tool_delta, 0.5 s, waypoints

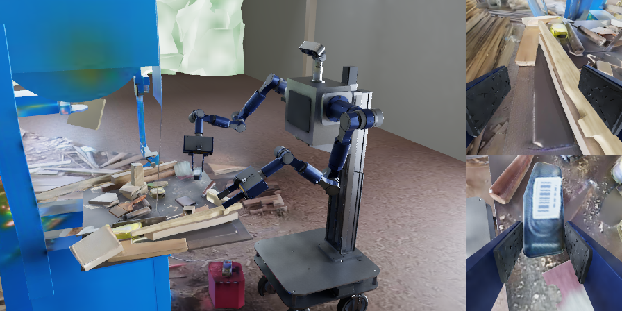R -184 791 1966, -1 82 -58, -99 -9 -10, 43. L -38 719 1457, -83 50 -24, -28 -1 96, 72. Camera 860, 0 34 94, 100 0 0

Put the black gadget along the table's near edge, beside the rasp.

R473477529505501493457 L501503500499499500501
